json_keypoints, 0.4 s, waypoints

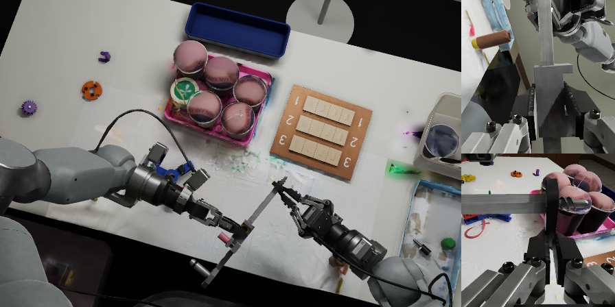R 354 -6 150, 47 82 -33, 88 -44 16, 8. L 245 46 166, -22 -97 -6, -17 -2 99, 24. Camera 142 42 1317, 22 6 -97, 26 -97 0
{"right": {"points": [298.3, -104.5, 190.3, 342.0, -0.1, 148.1, 366.5, -12.3, 152.5]}, "left": {"points": [270.5, 163.1, 172.9, 241.0, 45.7, 187.5, 248.3, 46.7, 144.1]}}

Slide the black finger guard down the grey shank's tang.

{"right": {"points": [286.0, -98.2, 187.7, 332.8, 4.6, 146.1, 350.5, -4.1, 149.2]}, "left": {"points": [270.5, 163.4, 172.5, 243.0, 46.2, 175.6, 246.4, 46.6, 155.9]}}
